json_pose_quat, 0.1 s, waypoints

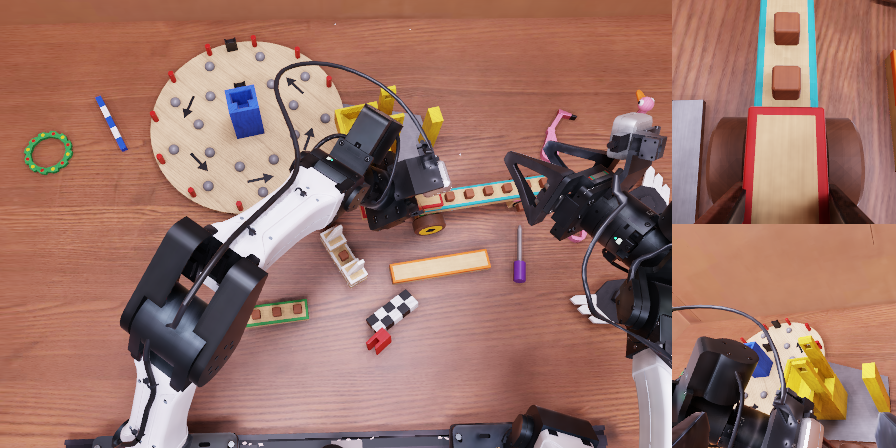R 318 -217 318, 79 55 -27, 40 -80 -45, 69. L 363 -115 76, 10 -65 -76, -99 -16 1, 31. Camera 48 24 895, 32 -2 -95, -3 -100 1
{"right": {"position": [0.318, -0.217, 0.318], "rotation": [0.313, -0.796, -0.048, -0.516], "gripper": 0.069}, "left": {"position": [0.363, -0.115, 0.076], "rotation": [0.229, 0.715, -0.606, 0.263], "gripper": 0.031}}

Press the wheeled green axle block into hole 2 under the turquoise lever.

{"right": {"position": [0.318, -0.217, 0.319], "rotation": [0.314, -0.796, -0.052, -0.515], "gripper": 0.070}, "left": {"position": [0.363, -0.114, 0.066], "rotation": [0.232, 0.717, -0.606, 0.256], "gripper": 0.000}}
